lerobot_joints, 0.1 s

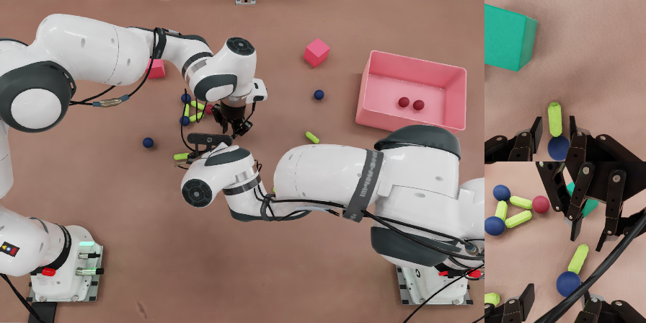R joints 88 43 -17 -99 -42 141 114, 301 104 47, 61 -4 -79, -7 -100 -1, 58. L joints -24 40 -31 -103 19 125 -30, 372 57 50, -17 10 -98, -54 -84 1, 35. Camera -107 9 1032, 36 1 -93, 1 -100 0
{"right_j1.pos": 87.7, "right_j2.pos": 43.2, "right_j3.pos": -16.9, "right_j4.pos": -99.2, "right_j5.pos": -42.1, "right_j6.pos": 141.4, "right_j7.pos": 114.0, "right_grip.pos": 65, "left_j1.pos": -23.8, "left_j2.pos": 40.1, "left_j3.pos": -30.9, "left_j4.pos": -102.6, "left_j5.pos": 18.9, "left_j6.pos": 124.6, "left_j7.pos": -29.7, "left_grip.pos": 39}

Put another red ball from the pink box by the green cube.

{"right_j1.pos": 86.9, "right_j2.pos": 31.6, "right_j3.pos": -16.2, "right_j4.pos": -111.8, "right_j5.pos": -42.3, "right_j6.pos": 141.4, "right_j7.pos": 107.0, "right_grip.pos": 65, "left_j1.pos": -19.0, "left_j2.pos": 33.7, "left_j3.pos": -33.6, "left_j4.pos": -109.9, "left_j5.pos": 18.9, "left_j6.pos": 126.9, "left_j7.pos": -21.6, "left_grip.pos": 39}
